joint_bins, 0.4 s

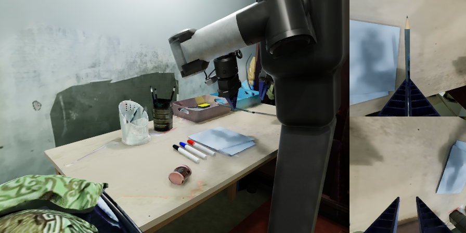R joints 19 -125 22 -119 22 -32 -120, 206 -332 129, -4 44 -90, 5 90 44, 30. L joints -76 23 -65 -102 73 79 7, 252 -116 125, -4 -32 -95, -16 -93 32, 4. Camera -187 873 435, 58 -75 -32, -80 -60 -1

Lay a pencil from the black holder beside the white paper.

170 117 102 140 151 138 143 73 130 105 113 134 113 136 119 0
